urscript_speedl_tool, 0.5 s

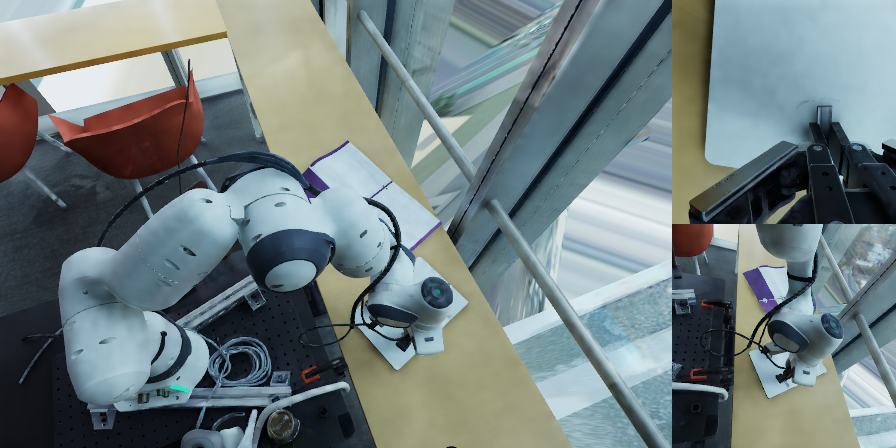R 205 1085 273, 0 100 -1, 63 0 78, 10. Camera 1107, 0 86 51, 100 0 0

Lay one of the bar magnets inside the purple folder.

speedl(in_tool([0.018, 0.017, -0.091, 0.00, 0.00, 0.00]), a=5)
rq_move(255)
